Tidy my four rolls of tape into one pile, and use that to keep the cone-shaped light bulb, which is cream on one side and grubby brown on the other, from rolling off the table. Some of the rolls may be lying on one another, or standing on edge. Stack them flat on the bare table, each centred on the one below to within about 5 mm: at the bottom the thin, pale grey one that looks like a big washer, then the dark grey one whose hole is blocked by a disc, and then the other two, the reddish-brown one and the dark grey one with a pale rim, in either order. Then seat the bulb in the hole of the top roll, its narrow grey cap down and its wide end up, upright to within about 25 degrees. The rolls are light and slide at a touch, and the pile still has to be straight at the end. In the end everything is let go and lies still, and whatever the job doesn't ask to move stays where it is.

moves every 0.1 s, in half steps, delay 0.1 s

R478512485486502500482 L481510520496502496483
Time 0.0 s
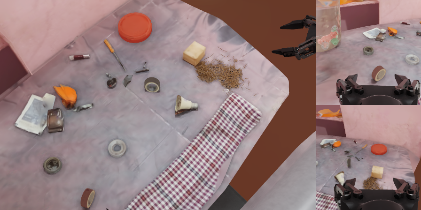C564 R579679388425557533541501591090e638661274 L455716277453557567583503556089e535646156

R455526469470506502482 L463518542490502493483
R461518474479502502488e533474503 L466508539493502496488
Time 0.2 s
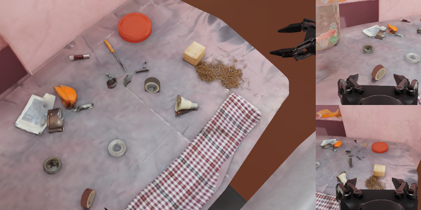C564 R577681386426560530544509590080e639661274 L453718279455560566583503555080e532649158

R461516480482502499500e582430508 L469510539493502496500e437544526
R458530475473504494500 L463522545488504492500e419550537
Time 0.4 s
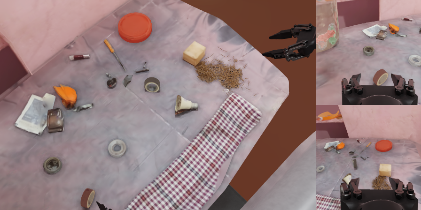C564 R571683385425560528547518587073e647654276 L449719283457564563584503555073e525656163

R456534468474498492500 L458516551490504493500
R465542464470498488500e616332592 L456516550490504493500
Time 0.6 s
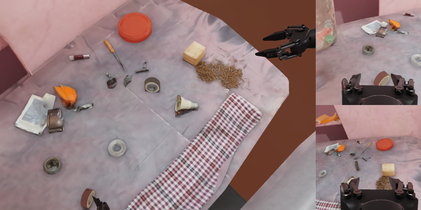C564 R567684383426562524548525584073e659640281 L444721289459567561585503553073e515660166

R462538470470502488500e582350612 L458520551488504492500
R468532473476500488500 L459518541489506498500
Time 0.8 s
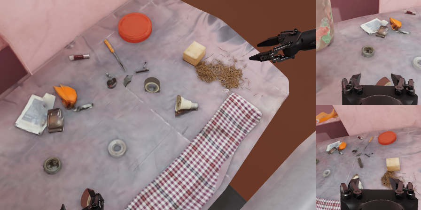C564 R563687382428566520552533579073e668627289 L440723294462571559585501553073e499661168

R457534479474500487500 L463520539487506496500
R443532491470508488500e505416641 L462526547487504491500e346468551
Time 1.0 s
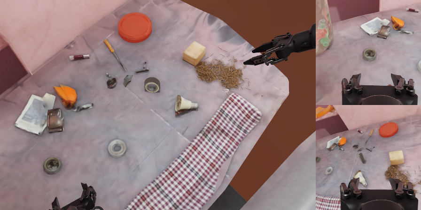C564 R559690380430570515555539574073e670617301 L438725298465575557586500552073e481658171

R457528490480502489500 L460512534490504499500
R457530490481502488500 L467514529491504497500
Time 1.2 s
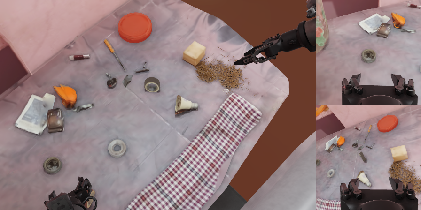C564 R555692380432573511557542570073e671613309 L434725301466576555586501551073e471656174

R446534499473510485500e465462626 L472522536490504493500e408470554
R453520500481504491500e468454607 L464512527493502499500
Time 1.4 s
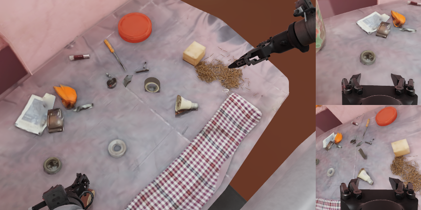C564 R549696379437577506563547561073e668608321 L431728306470579553587500549073e462654179

R453522503488504489500 L471512522493502499500
R448534503484514485500 L475518526490502493500e444476549
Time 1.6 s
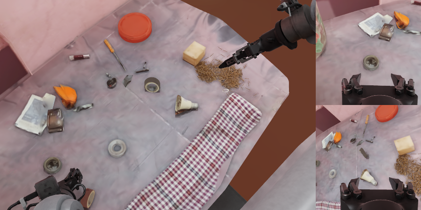C564 R546698380439579504566548557073e664604332 L429729308471581551588501548073e456651184

R450524500487506488500 L473508524494500497500e448474541
R452524505497508486500e437450594 L469506518494500500500
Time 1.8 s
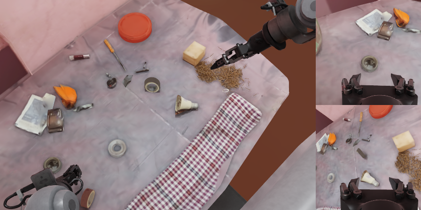C564 R541700380442581502570548553073e660601339 L426729311472582550588500548073e452650187

R444532510501520484500 L481516518493502496500
R449530490500512486500 L479508519
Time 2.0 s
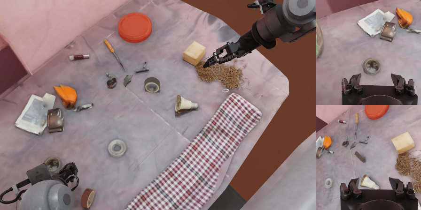C564 R535703383447584508578545544073e652595351 L424731313474584548588500548073e449648191

R450530489505510483500 L481508515496502499500e469478531
R442534501512520481500 L486512515493502496500e464474535
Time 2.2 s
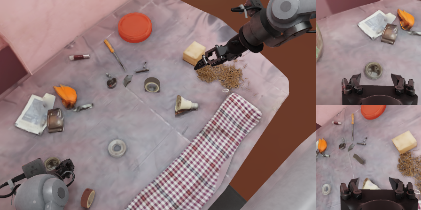C564 R530706384452587513582540540073e642590360 L423732315475585547588500547073e446646195

R449528488508510486500 L481506512
R448530482507508484500 L485506508
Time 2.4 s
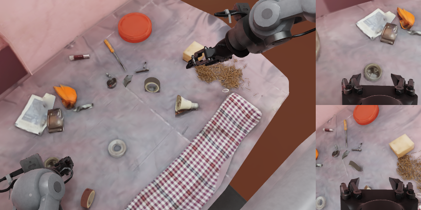C564 R525709383457589518587534537073e630587368 L420732316475585546588500547073e443645197

R442532501511520483500 L492508509496500499500e478480521
R446524493508512486500 L492504506e472472521
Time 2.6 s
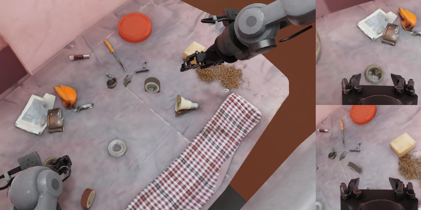C564 R521712385465590526592528529073e618586373 L421733317476586545588500547073e441643199

R446526491508512486500 L487500505
R441532502512524481500e365540527 L493506499
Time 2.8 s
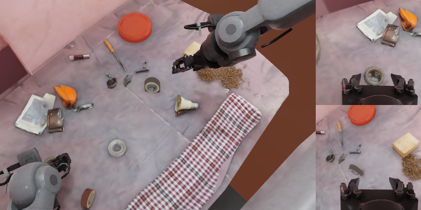C564 R517714385469591528594524526073e608586376 L419733318476586545588500547073e440642201

R449522493508512488500e411544516 L497504500e482478511
R443526485505508491500 Le476470511
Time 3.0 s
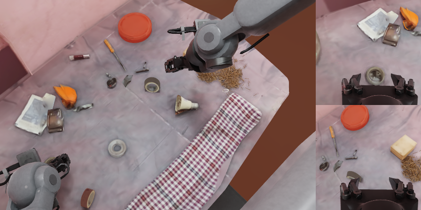C564 R510716385477591535597517519073e595590379 L420733318476586545588500547073e438640202

R452532499509518487500 L494500497
R436526495510514490500e402558496
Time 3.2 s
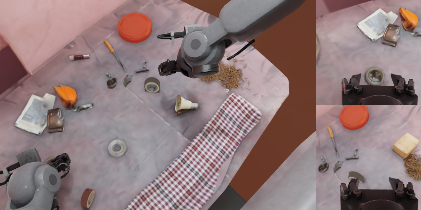C564 R507719387485591540599511512073e586594379 L419733318476586544588501547073e437638202

R457518490504506493500e456556494
R470520491503508494500 Le478468512
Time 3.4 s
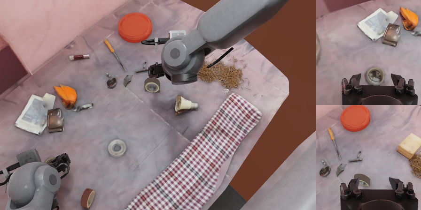C564 R503721386489590542599508509073e579599379 L419733318476586544588501547073e436637203

R473518494504510496500 Le474462514
R469514493504506496500e461542489 L494498497
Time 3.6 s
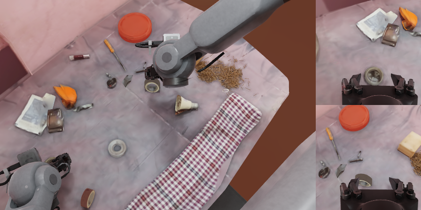C564 R501723386492590544600506505073e576603378 L419733318476586544588501547073e435635203

R476512494504506496500e476546488
R481512494501506496500
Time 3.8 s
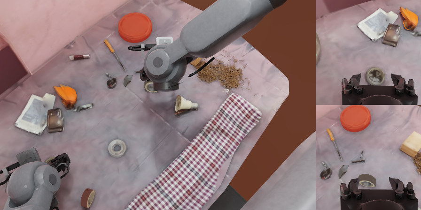C564 R498723386495589546600504503073e572606377 L419733318476586544588501547073e434634204

R483510495500504497500 Le479468513
R483506498501504499500 Le478464515
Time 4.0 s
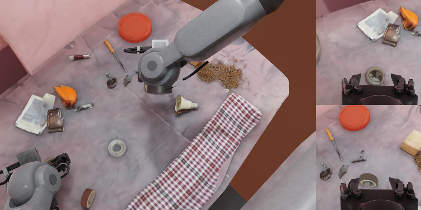C564 R497724386497589546600503502073e570608376 L419733318476586544588500547073e433632204

R489506498e488526492 L494500497
R488506495501502499500e491528492
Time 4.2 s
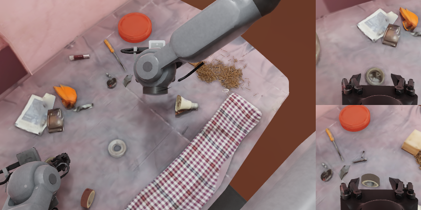C564 R496725386498588547600502501073e569610375 L419733318476586544588501547073e432631205

R491508495501504499500
R490506496501504499500 Le486474512
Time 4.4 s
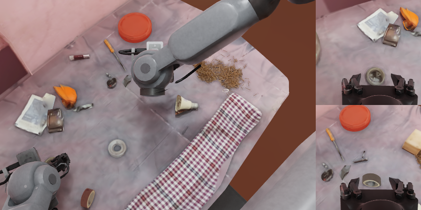C564 R495726386499588547600501499073e568612375 L419733318476586544588501547073e432630206

R491502497 Le488476510
R496500499
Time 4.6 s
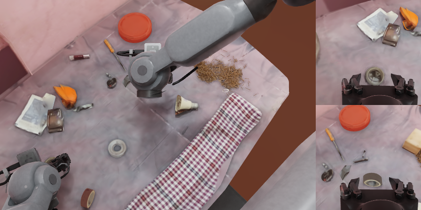C564 R494726386500588548600501499073e567612374 L419733318476586544588501547073e431629206

hold
hold
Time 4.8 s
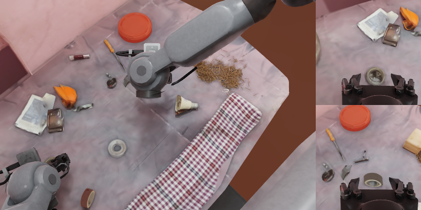C564 R494726386500588548600501499073e567612374 L419733318476586544588501547073e431628206

hold
hold
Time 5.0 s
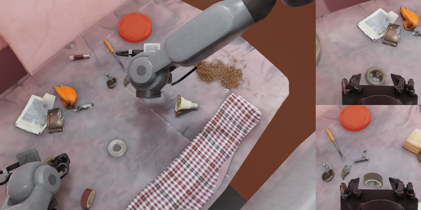C564 R494726386500588548600501499073e567612374 L419733318476586544588501547073e430628207

hold
hold
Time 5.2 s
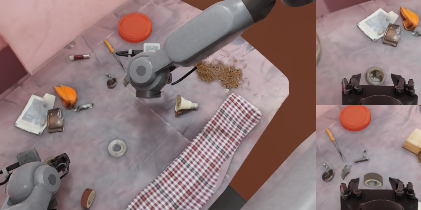C564 R494726386500588548600501499073e567612374 L419733318476586544588501547073e430628207

hold
R500514500 L500518500
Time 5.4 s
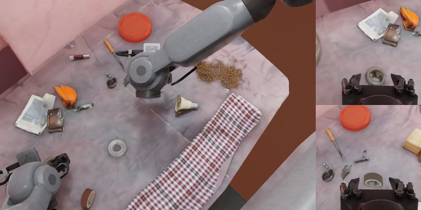C564 R494726386500588548600501499073e567613374 L419733318476586544588501547073e430628207

R499526501 L500534503
R500528500500502500500 L503540500
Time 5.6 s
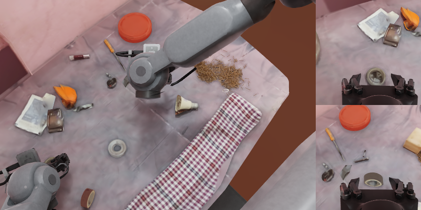C564 R494728386500588547600501498073e566614374 L418736319476586544588501547073e431629208

R500526500 L501526499
R500524500 L499512499e495492512
